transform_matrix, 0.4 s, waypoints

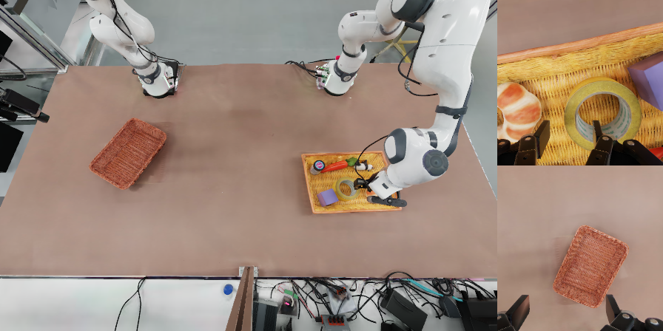R 542 -555 514, -3 2 -100, -6 -100 -2, 84. L 634 510 103, -1 -1 -100, -14 -99 1, 48. Camera 827 27 938, -34 -2 -94, 0 100 -2
right matrix: 0.997 -0.065 -0.032 0.542 -0.064 -0.998 0.022 -0.555 -0.033 -0.020 -0.999 0.514; gripper: 0.084
left matrix: 0.990 -0.141 -0.013 0.634 -0.141 -0.990 -0.008 0.510 -0.012 0.010 -1.000 0.103; gripper: 0.048

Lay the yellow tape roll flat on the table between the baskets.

left matrix: 0.988 -0.153 0.007 0.633 -0.153 -0.988 -0.001 0.514 0.007 0.000 -1.000 0.040
